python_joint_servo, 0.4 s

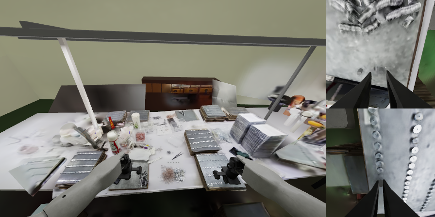R joints -16 -57 39 94 28 -24 74, 485 -381 67, 1 -1 -100, 100 0 1, 8. L joints 24 44 -45 -86 -36 28 75, 530 284 28, 1 0 -100, -100 0 -1, 28. Torso joints -206. Base. Camera 150 57 828, 86 -2 -52, -1 -100 2
right.servo_j([-0.286, -0.997, 0.688, 1.645, 0.493, -0.422, 1.285])
right.gripper.move(0.008)
left.servo_j([0.411, 0.763, -0.794, -1.503, -0.624, 0.488, 1.318])
left.gripper.move(0.028)
torso.move(-0.206)
base.move(0.000, 0.000, 0.000)

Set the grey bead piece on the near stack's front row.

right.servo_j([-0.285, -0.997, 0.688, 1.645, 0.493, -0.422, 1.284])
right.gripper.move(0.003)
left.servo_j([0.406, 0.763, -0.793, -1.503, -0.623, 0.488, 1.317])
